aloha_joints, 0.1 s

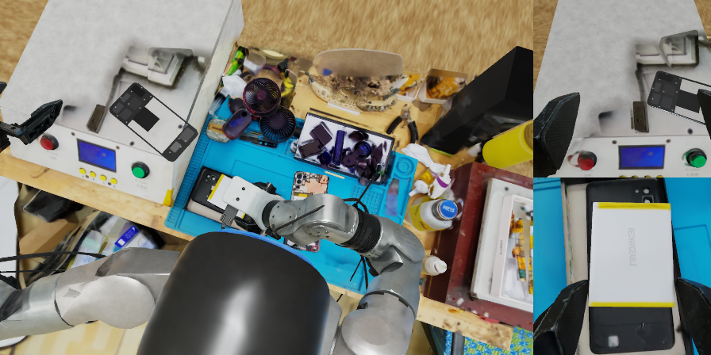R joints -50 -20 56 -32 75 75 -27, 147 75 44, 8 60 -79, 99 -14 0, 60. L joints 58 66 106 -14 -65 70 -47, 163 385 268, 85 0 -53, 0 -100 0, 82. Camera 88 7 702, 18 6 -98, 34 -94 0
[1.009, 1.159, 1.855, -0.243, -1.134, 1.230, -0.813, 1.00, -0.872, -0.352, 0.978, -0.564, 1.316, 1.306, -0.478, 0.73]

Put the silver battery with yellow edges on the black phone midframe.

[1.009, 1.159, 1.855, -0.243, -1.134, 1.230, -0.813, 1.00, -1.007, -0.373, 0.788, -0.525, 1.454, 1.309, -0.361, 0.57]
